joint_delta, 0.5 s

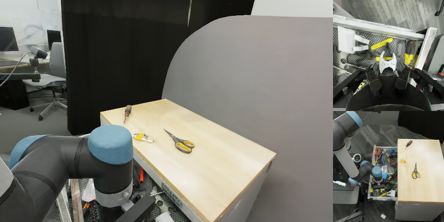R joints -216 -59 135 -166 -90 44, 413 -130 -76, 0 0 -100, -98 -19 0, 68. Camera 318 -375 390, 61 68 -41, 77 -64 9

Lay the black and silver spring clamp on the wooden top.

R500517499484500500499
